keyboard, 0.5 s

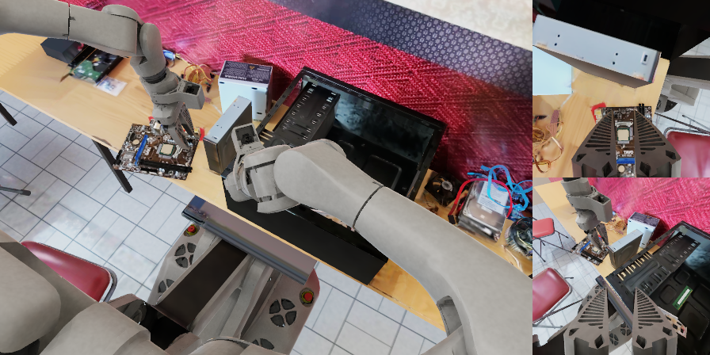R -46 738 441, -17 85 50, 94 0 33, 60. L -220 873 653, 13 99 -2, -18 1 -98, 42. Camera 957, 0 86 51, 100 0 0

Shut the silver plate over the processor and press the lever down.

L> a18 f10 w3
